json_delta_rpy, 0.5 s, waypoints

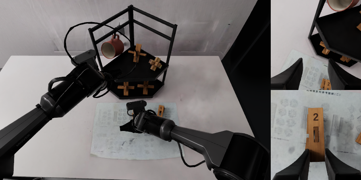R 274 0 56, 38 8 -92, 20 -98 0, 24. L 363 138 265, 62 8 -78, 37 -90 21, 40. Camera 10 2 715, 57 2 -82, 2 -100 -1

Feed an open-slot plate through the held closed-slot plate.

{"right": {"position": {"x": 12.2, "y": -72.8, "z": 82.5}, "rotation": {"roll": 20.3, "pitch": 25.9, "yaw": -27.3}, "grip": 0.12}, "left": {"position": {"x": -12.0, "y": -37.2, "z": -38.3}, "rotation": {"roll": 1.7, "pitch": 3.1, "yaw": -3.7}}}
